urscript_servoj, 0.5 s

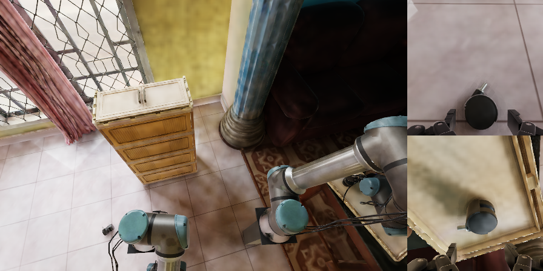R joints -5 -63 124 -149 -58 -93, 225 -802 585, 53 -2 -85, 5 100 1, 67. L joints -98 27 97 -224 -116 -112, -300 323 45, -10 46 -88, 98 21 0, 72. Camera -124 43 1628, 54 -3 -84, -6 -100 0
servoj([-0.0940, -1.0987, 2.1603, -2.6033, -1.0165, -1.6194]) # right
rq_move(59) # right
servoj([-1.7052, 0.4699, 1.6961, -3.9145, -2.0268, -1.9552]) # left
rq_move(46) # left

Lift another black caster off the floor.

servoj([-0.1080, -1.2003, 2.1490, -2.4850, -1.0172, -1.6361]) # right
rq_move(60) # right
servoj([-1.7484, 0.5175, 1.6233, -3.9099, -2.0189, -2.0024]) # left
rq_move(162) # left
